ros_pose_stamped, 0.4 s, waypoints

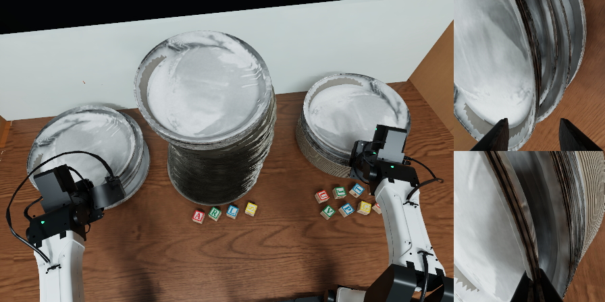R 378 -380 182, 58 -19 -79, -74 26 -61, 4. L 331 362 210, 53 22 -82, -78 -24 -57, 36. Camera 54 11 912, 46 -3 -89, -10 -99 -2
right_pose: {position: {x: 0.3782, y: -0.3798, z: 0.1815}, orientation: {x: -0.548, y: 0.771, z: -0.260, w: 0.193}}
right_gripper: {position: 0.0044}
left_pose: {position: {x: 0.3314, y: 0.3625, z: 0.2100}, orientation: {x: -0.773, y: 0.558, z: -0.155, w: 0.257}}
left_gripper: {position: 0.0360}

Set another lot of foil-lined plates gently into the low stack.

right_pose: {position: {x: 0.3756, y: -0.3841, z: 0.1744}, orientation: {x: -0.548, y: 0.771, z: -0.260, w: 0.193}}
right_gripper: {position: 0.0000}
left_pose: {position: {x: 0.3311, y: 0.3624, z: 0.2097}, orientation: {x: -0.773, y: 0.558, z: -0.155, w: 0.257}}
left_gripper: {position: 0.0368}
